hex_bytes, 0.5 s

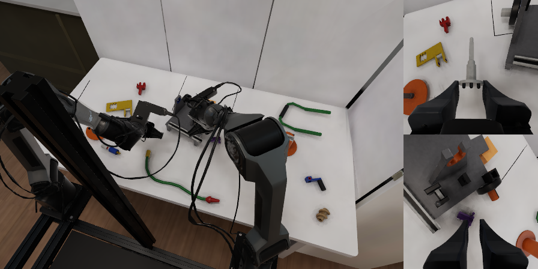R 40 702 529, 18 88 43, 86 -36 37, 17. L -211 707 540, -4 71 71, 93 28 -23, 35. Camera 799, 0 82 57, 100 0 0

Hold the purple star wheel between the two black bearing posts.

7187948265F281EAD6D04800800800800800800FFF
